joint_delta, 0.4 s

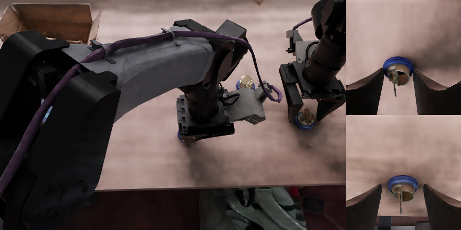R joints -6 128 99 -62 0 -11, 382 -277 16, -2 0 -100, 8 -100 0, 60. L joints -38 126 97 -55 7 48, 336 -25 16, 0 -16 -99, -100 -6 1, 42. Camera 58 5 544, 52 1 -86, 2 -100 0

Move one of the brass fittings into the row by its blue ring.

R500500500500500500499 L492508515497515498489
